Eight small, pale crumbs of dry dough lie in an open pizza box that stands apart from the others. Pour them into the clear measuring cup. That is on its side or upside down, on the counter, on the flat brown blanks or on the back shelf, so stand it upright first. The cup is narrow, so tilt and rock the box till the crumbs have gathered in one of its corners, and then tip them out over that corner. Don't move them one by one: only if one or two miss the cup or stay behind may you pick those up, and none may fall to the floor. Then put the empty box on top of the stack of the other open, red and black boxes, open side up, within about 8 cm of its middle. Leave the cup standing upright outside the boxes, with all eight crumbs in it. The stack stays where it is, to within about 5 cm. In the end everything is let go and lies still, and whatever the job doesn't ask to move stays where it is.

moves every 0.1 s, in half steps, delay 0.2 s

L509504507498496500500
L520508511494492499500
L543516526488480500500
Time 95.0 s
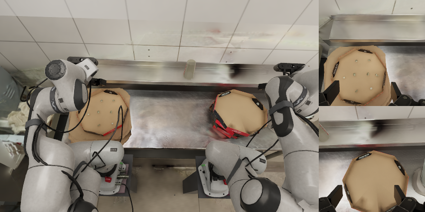C562 R649694386502588547600500496088e588635250 L426695389502589546600499496088e439647239

L565522540482470499500
L559514539484474499500
L564514548481472497500
L567516554479468495500
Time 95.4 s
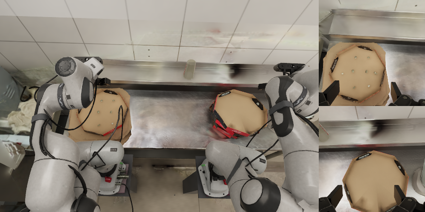C562 R649694386502588547600500496088e588635250 L431698391498591542600500504088e441643243

L563514551481468493500
L569518552479466493500
L573520553476464492500
L566516546476466492500
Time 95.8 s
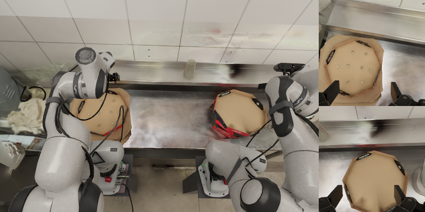C562 R649694386502588547600500496088e588635250 L439701395495594535599500515088e443635252

L571518549476464492500
L575518551474462490500
L568516546476466490500
L575516549476466490500
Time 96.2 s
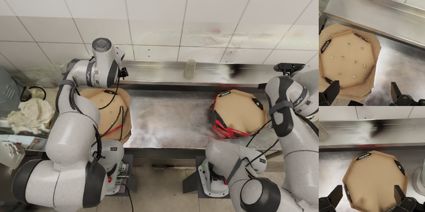C562 R649694386502588547600500496088e588635250 L450705402493597524595499532088e446627268

L579518550476464488500
L572514545478466487500
L577516549478464487500
L579518552477462485500
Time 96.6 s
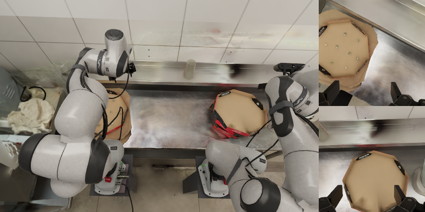C562 R649694386502588547600500496088e588635250 L460709408494599513589499546088e447622282

L572514547480466487500
L579516548479466485500
L581518550479464483500
L574514545481466483500
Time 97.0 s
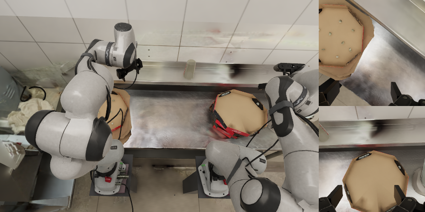C562 R649694386502588547600500496088e588635250 L470713414498600504580499560088e447619297

L579514548481466483500
L581516550481464481500
L574512545481468483500
L578514546481466481500
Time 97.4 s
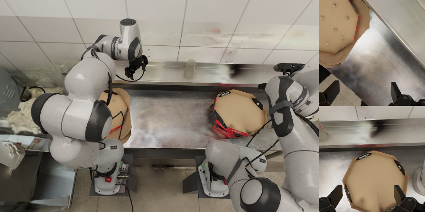C562 R649694386502588547600500496088e588635250 L479716419504600498571498570088e446619309

L583514550481464481500
L578510544483468482500
L583512548485466480500
L589514549486464478500
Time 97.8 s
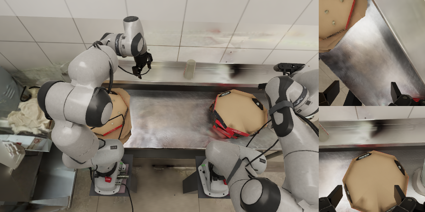C562 R649694386502588547600500496088e588635250 L490720426515599491558499582088e444622322

L582512546489468480500
L585516551491466479500
L590516555491464479500
L583514552493468481500
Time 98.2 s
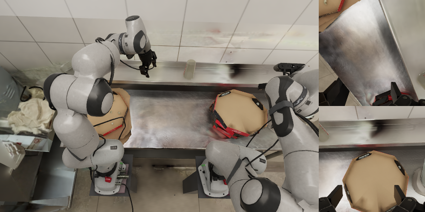C562 R649694386502588547600500496088e588635250 L500724432525596488544500590088e443625332

L586516555493466479500
L590516557492464477500
L581514552495468479500
L583516554494466477500
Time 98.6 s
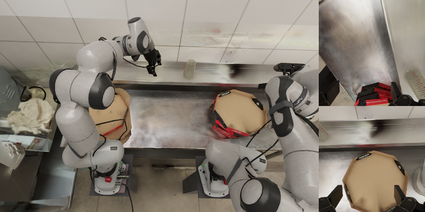C562 R649694386502588547600500496088e588635250 L509727437534593489532500595088e443627338

L588516557496464476500
L581512552497468478500
L583514554499466478500
L588514555498464476500
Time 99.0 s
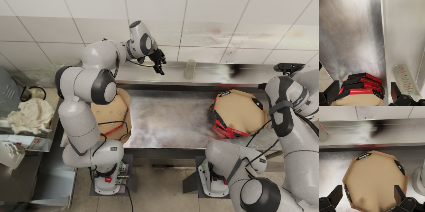C562 R649694386502588547600500496088e588635250 L519730443546589493516500599088e444631345

L579512550499468478500
L581516552499466478500
L584516557500464478500
L577512552501468480500
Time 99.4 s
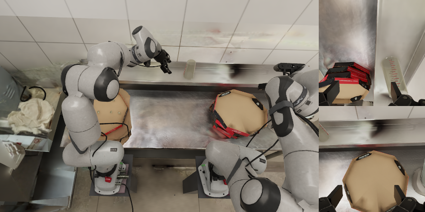C562 R649694386502588547600500496088e588635250 L531734450556583501499500600088e446635350

L582514554502468477500
L582514556502466477500
L578512554502468477500
L571512549503470479500
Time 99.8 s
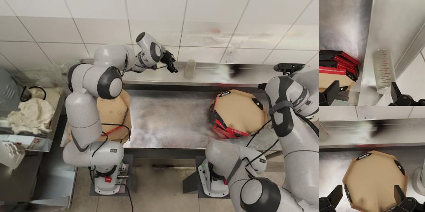C562 R649694386502588547600500496088e588635250 L541738457563577511484499599088e448640355

L562508545503474481500
L553506540504478485500
L544502535504482487500
L538498532504484489500
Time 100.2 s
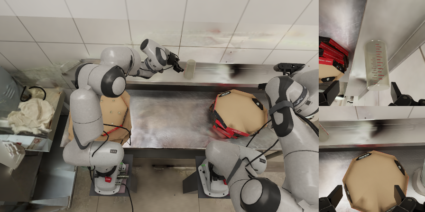C562 R649694386502588547600500496088e588635250 L549741462567571520472500596088e450644360

L531496528503488491500
L528496526503490491500
L526496524503490491500
L526496524505490491500
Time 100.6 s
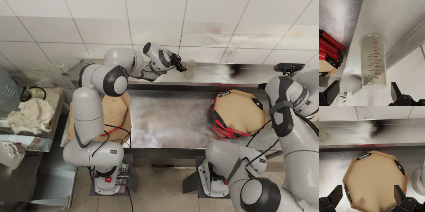C562 R649694386502588547600500496088e588635250 L554742465569568525465501594088e452648363

L528496522505490493500
L523496519505492495500
L519494515505494495500
L514492514504496497500
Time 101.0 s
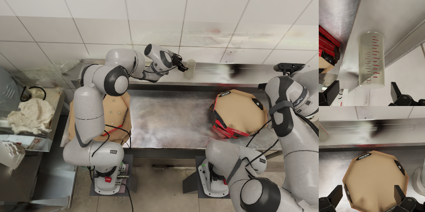C562 R649694386502588547600500496088e588635250 L556743466570566528461502592088e453650364

L510490513
L508490513
L508492511
L508494509
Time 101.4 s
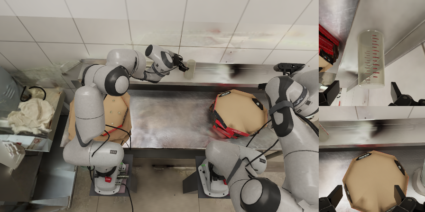C562 R649694386502588547600500496088e588635250 L558743467570565529460502591088e453651365

L505498507
L503500504
L499502504
L496502503
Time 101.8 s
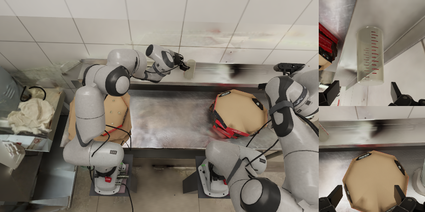C562 R649694386502588547600500496088e588635250 L559742468570565531459501591088e454651365

hold
hold
hold
hold
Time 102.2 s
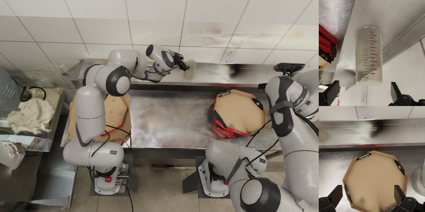C562 R649694386502588547600500496088e588635250 L558742469570565531459501591088e454651365

hold
L504502501
L509506505496502499500
L523518515492502499500
L536530523488500500500
L551546528486500498500
L564556530486500500500
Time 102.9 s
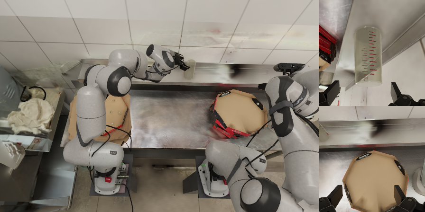C562 R649694386502588547600500496088e588635250 L559743469570565531459500591088e455652365

L561556529488500500500
L555554528492500499500
L540540522494500499500
L527528518494500499500
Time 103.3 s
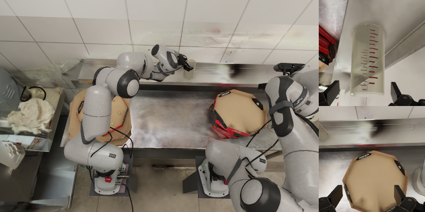C562 R649694386502588547600500496088e588635250 L567750473570566528459504591088e463660368

L512514514494500499500
L504506510494500499500
L501502504494500501500
L498502500492500501500
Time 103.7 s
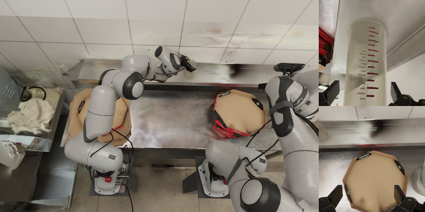C562 R649694386502588547600500496088e588635250 L572754475570566528460504591088e466666370

L500504498492500501460
L498506498492500501460
L498506498494500501460
L498504500496498501460
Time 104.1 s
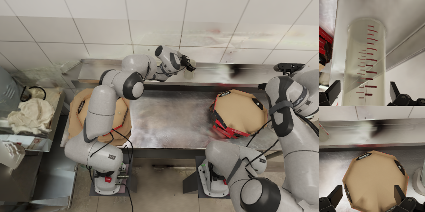C562 R649694386502588547600500496088e588635250 L572754475570566527460505591080e466666370

L500504500498498500460
L500504500498500500460
L500504498498500500460
hold
